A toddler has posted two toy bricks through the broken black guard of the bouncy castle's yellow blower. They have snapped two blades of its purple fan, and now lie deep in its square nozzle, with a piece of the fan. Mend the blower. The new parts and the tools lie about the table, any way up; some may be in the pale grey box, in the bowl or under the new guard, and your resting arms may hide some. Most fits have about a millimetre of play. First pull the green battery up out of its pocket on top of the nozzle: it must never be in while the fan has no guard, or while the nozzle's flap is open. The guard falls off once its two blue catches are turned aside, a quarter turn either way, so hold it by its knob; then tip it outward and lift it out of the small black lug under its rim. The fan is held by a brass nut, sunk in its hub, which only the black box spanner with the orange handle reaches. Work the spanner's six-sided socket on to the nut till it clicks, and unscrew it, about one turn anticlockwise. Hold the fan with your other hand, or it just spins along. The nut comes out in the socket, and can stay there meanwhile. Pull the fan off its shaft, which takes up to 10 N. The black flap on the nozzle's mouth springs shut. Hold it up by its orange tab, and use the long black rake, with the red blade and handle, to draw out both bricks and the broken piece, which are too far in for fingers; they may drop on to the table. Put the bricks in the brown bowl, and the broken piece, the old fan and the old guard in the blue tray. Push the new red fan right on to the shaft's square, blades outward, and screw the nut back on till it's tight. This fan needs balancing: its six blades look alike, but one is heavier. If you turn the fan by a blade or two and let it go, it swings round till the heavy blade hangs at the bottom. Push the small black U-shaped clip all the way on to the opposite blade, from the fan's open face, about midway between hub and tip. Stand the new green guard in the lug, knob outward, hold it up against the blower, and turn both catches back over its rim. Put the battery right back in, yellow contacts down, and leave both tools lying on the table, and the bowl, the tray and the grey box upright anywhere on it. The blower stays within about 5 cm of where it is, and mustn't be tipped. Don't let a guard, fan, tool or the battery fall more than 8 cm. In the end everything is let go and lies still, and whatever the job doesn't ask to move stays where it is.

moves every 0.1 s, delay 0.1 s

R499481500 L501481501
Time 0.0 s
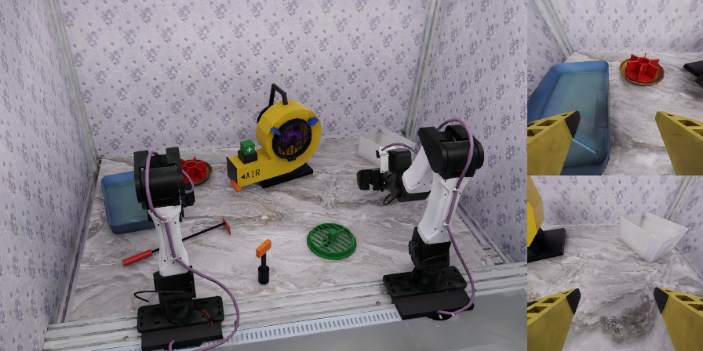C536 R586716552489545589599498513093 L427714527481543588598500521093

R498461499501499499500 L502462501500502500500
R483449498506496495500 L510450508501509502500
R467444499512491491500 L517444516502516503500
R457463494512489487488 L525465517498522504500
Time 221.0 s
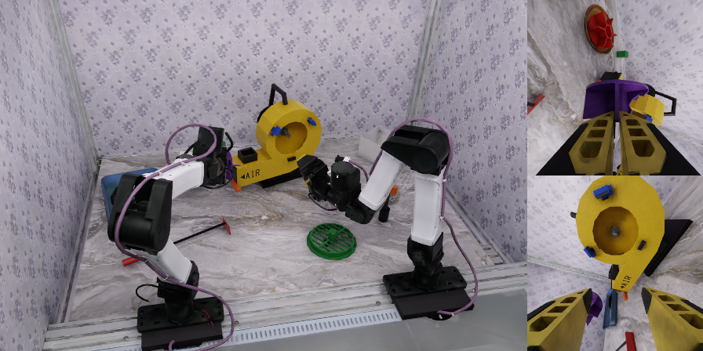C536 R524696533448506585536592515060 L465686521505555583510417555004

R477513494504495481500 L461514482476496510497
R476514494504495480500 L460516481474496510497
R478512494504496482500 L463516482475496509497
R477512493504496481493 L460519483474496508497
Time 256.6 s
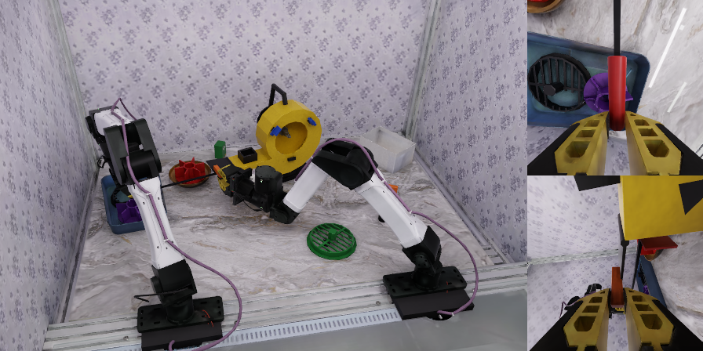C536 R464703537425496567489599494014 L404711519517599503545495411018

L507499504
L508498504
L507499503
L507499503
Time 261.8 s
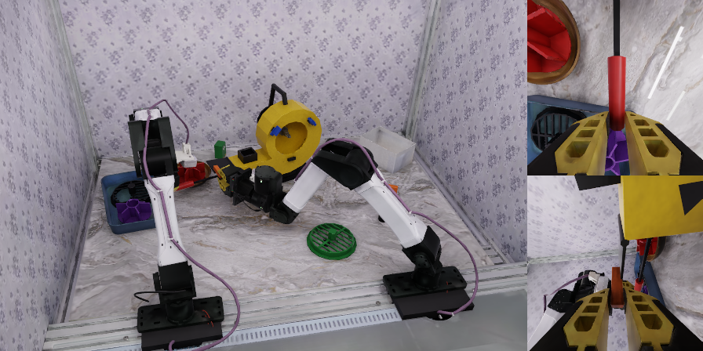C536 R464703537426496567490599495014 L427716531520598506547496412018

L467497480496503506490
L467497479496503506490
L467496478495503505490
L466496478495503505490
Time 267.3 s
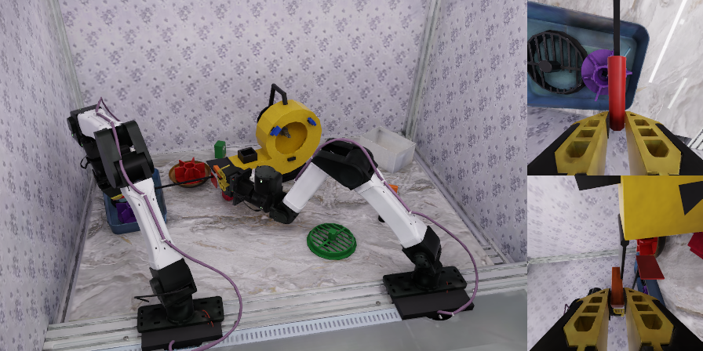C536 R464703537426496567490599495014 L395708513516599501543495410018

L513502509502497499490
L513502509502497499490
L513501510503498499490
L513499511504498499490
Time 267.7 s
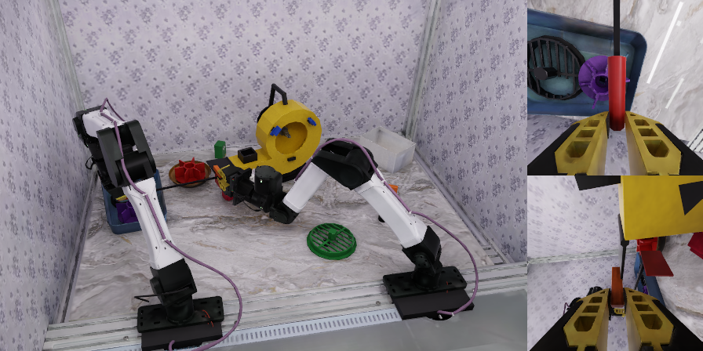C536 R464703537426496567490599495014 L398710514516599500544493410018

L512498510504498499490
L510497509504498499490
L508496509504498499490
L507495508504498499490
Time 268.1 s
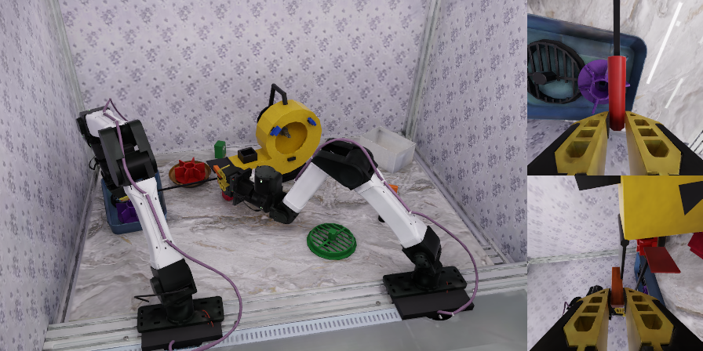C536 R464703537426496567490599495014 L399711515517599499544492410018

L507495508504498499490
L507495508504498499490
L507496508504498499490
L507496508504498499490
L506496507504498499490
L506496506504498499490
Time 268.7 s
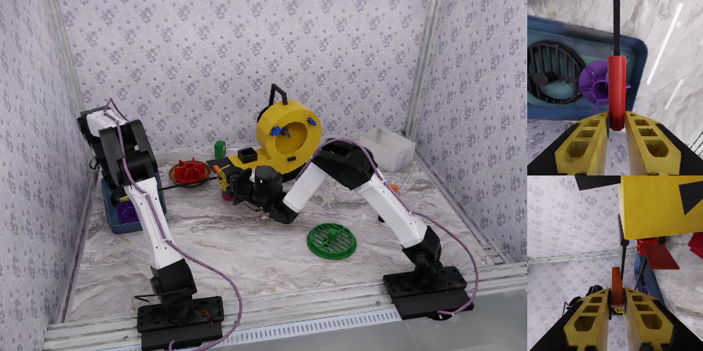C536 R464703537426496567490599495014 L400711515517599500544492411018

L505496506504499499490
L505495505504499499490
L505494506504499500490
L505494505504499500490
L505495505504499500490
L505494505504499500490
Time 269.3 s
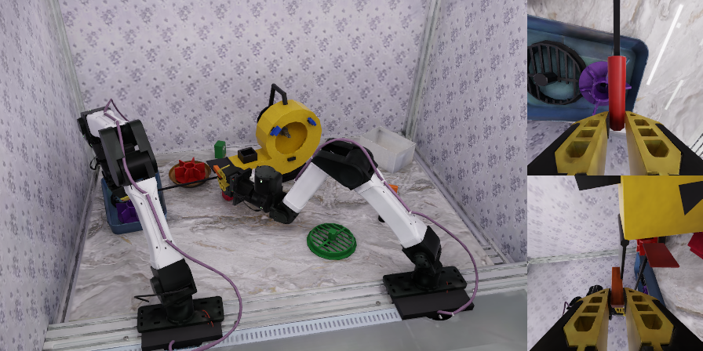C536 R464703537426496567490599495014 L400711515517599500545492411018

L504493506504499500490
L504492506504499500490
L504493506504499500490
L504492506504499500490
L504492506504499500490
L504492506504499500490
L504492506504499500490
L504492506504499500490
L504493506504499500490
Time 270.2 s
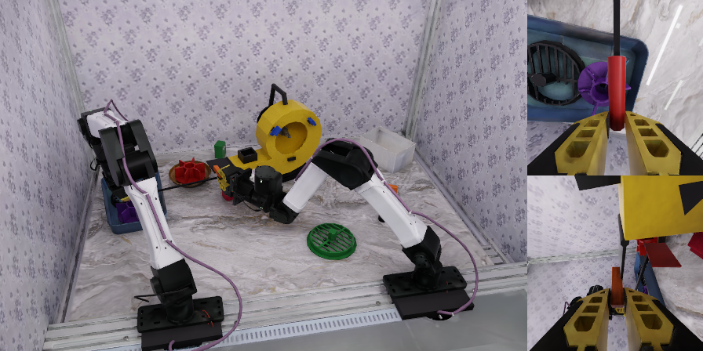C536 R464703537426496567490599495014 L400711516517598500545492411018

L503493505504500500490
L502495503
L501497501
hold
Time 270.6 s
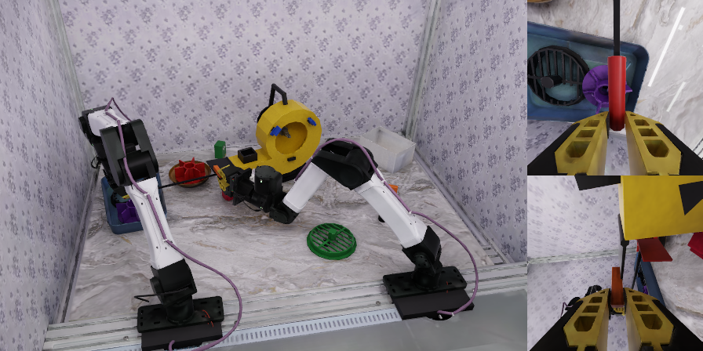C536 R464703537426496567490599495014 L401710517517598503545495411018

hold
L503499501
L506499503
L507499503
L508499504
L508500504
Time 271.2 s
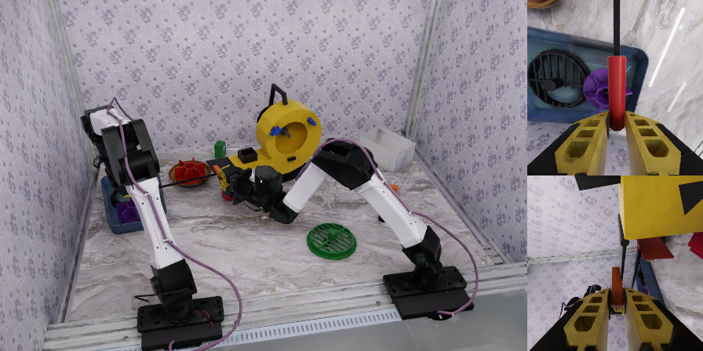C536 R464703537426496567490599495014 L403710518517598503544495411018

L507500503
L508500503
L508500503
L507500503
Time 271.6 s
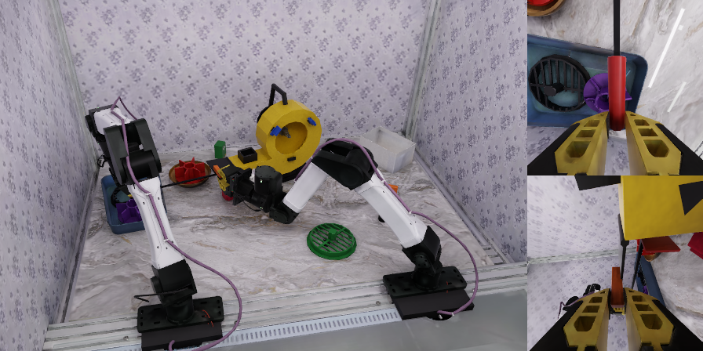C536 R464703537426496567490599495014 L405710519517598503544495411018

L507500504
L507500504
L507500504
L508499504
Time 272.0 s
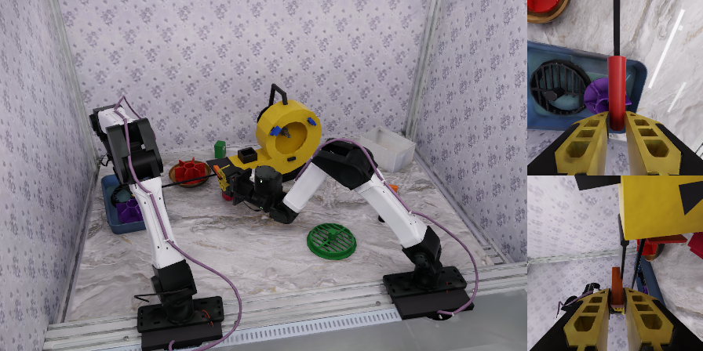C536 R464703537426496567490599495014 L407710520517598503544495411018

L508499503
L507499503
L508500503
L508500504500499501490
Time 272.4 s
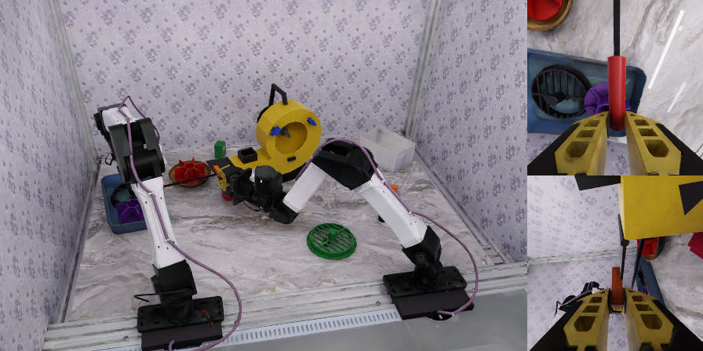C536 R464703537426496567490599495014 L410710521517598503544495411018

L507500504
L504500503
hold
hold
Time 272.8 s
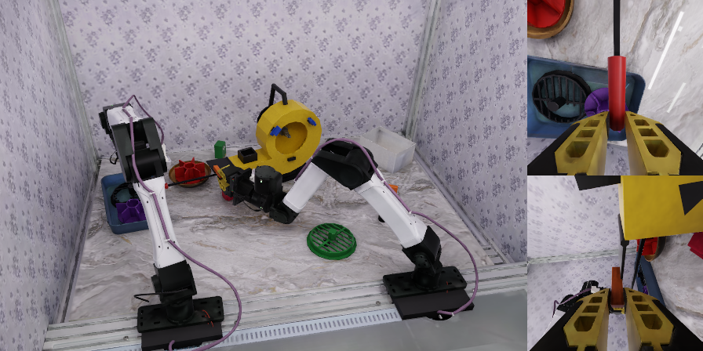C536 R464703537426496567490599495014 L412710522517598503545495411018

hold
hold
L505495503
L512489506501500500490
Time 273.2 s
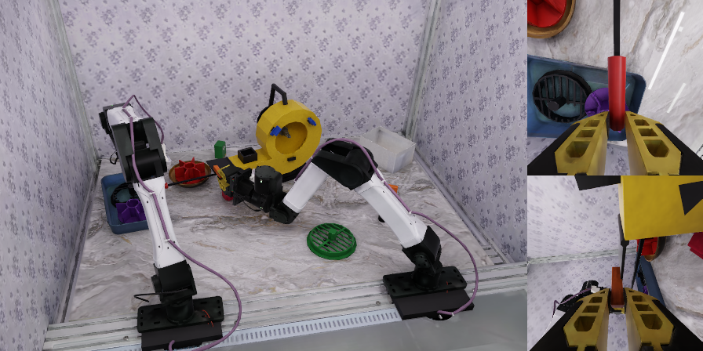C536 R464703537426496567490599495014 L412710522517598503545495411018

L521486510
L527484513501500499490
L532485516
L536489516
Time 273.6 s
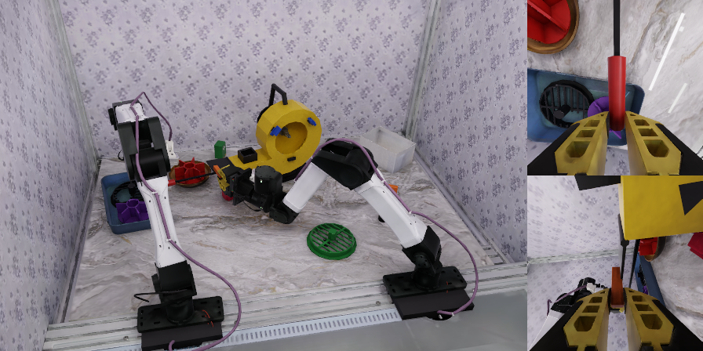C536 R464703537426496567490599495014 L419708526516599504544497410018

L539493516500498497490
L539496516499498497490
L538497518500498497490
L539500520500499497490
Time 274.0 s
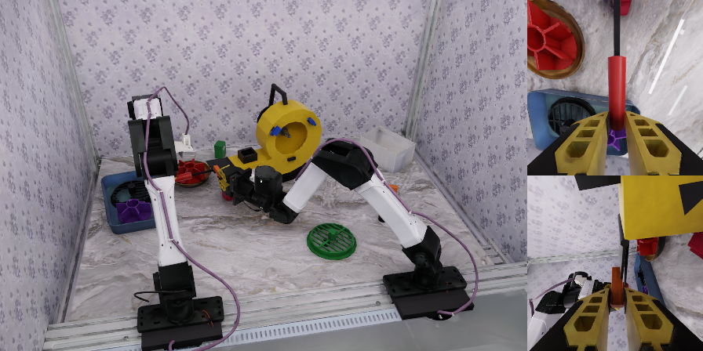C536 R464703537426496567490599495014 L431706531516599505545497411018

L541502521499499496490
L544505524500500495490
L545507524499500495490
L544508523499499494490
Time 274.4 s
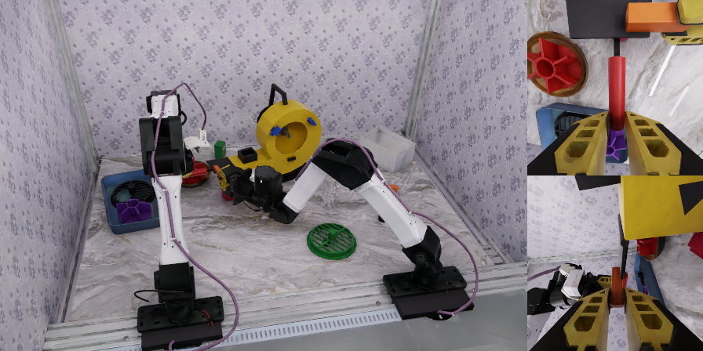C536 R464703537426496567490599495014 L442706536515599506545498411018

L532515518499500495490
L529522515499501494490
L529530516500502494490
L528536516500503495490
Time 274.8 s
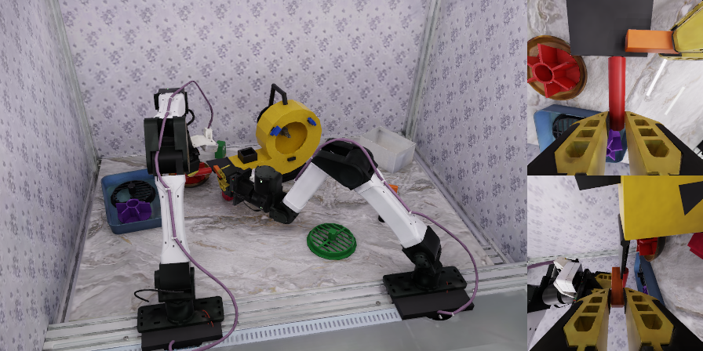C536 R464703537426496567490599495014 L443705536512599503549497413018

L526541516500504495490
L521540514500504495490
L498532504
L485526495497501499490
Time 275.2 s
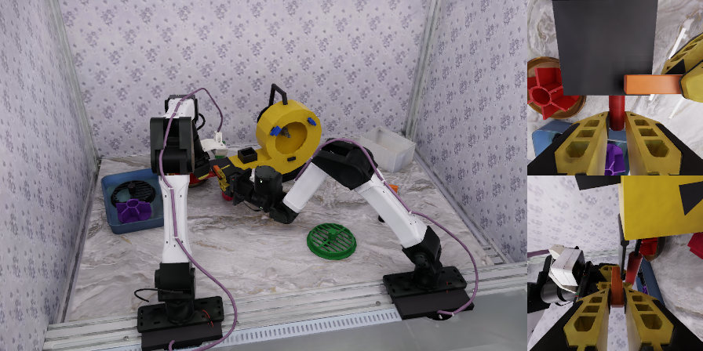C536 R464703537426496567490599495014 L451712540517598507546498411018

L476522491496501500490
L470517488496501503490
L466512486497502504490
L465510484497502505490
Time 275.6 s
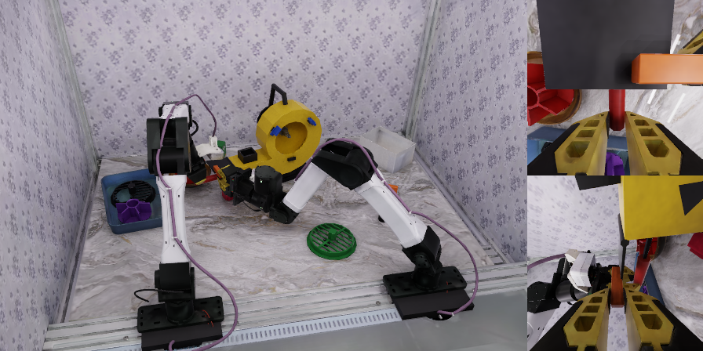C536 R464703537426496567490599495014 L447715538522597506546495412018

L465507483497502505490
L465506484498502506490
L466505485498503506490
L466505485498503506490
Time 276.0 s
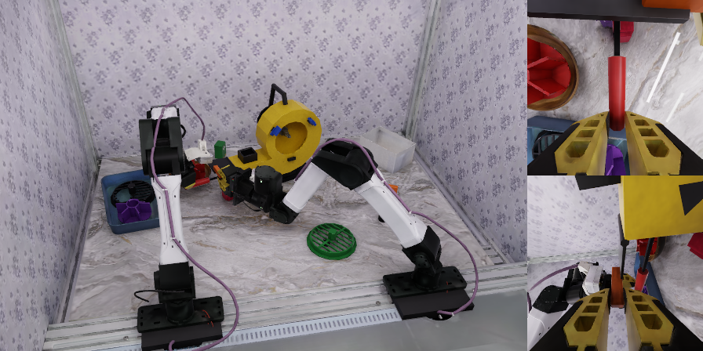C536 R464703537426496567490599495013 L439716534522597506547494412018

L465504485498503506490
L465503483497503506490
L464502483497503506490
L465501482497503506490
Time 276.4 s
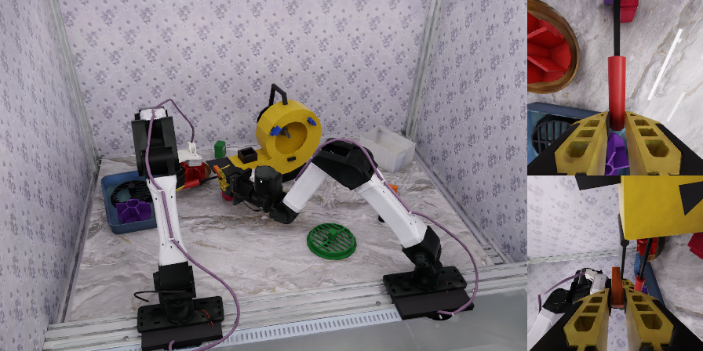C536 R464703537426496567490599495013 L431716532521598507547496412018

L466500479496503506490
L467499478495503506490
L467499477495503506490
L467499477495503505490
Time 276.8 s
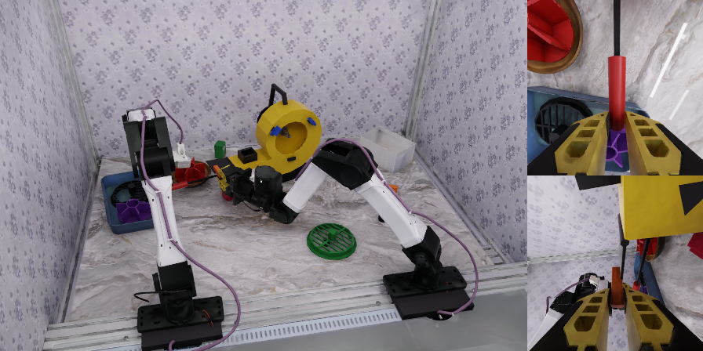C536 R464703537426496567490599495013 L423715529519598507547498412018

L466499476494503505490
L467498476494503505490
L468498477494503505490
L468497478495503505490
